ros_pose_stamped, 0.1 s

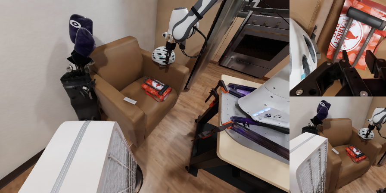R 583 -222 103, 6 -5 -100, -19 98 -6, 34. Camera 390 549 534, 31 -57 -76, -88 -47 0
pose: {position: {x: 0.5832, y: -0.2215, z: 0.1032}, orientation: {x: -0.095, y: 0.995, z: -0.029, w: 0.027}}
gripper: {position: 0.0338}

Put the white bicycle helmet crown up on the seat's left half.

pose: {position: {x: 0.6081, y: -0.2599, z: 0.1557}, orientation: {x: 0.026, y: 0.998, z: -0.050, w: 0.022}}
gripper: {position: 0.0339}
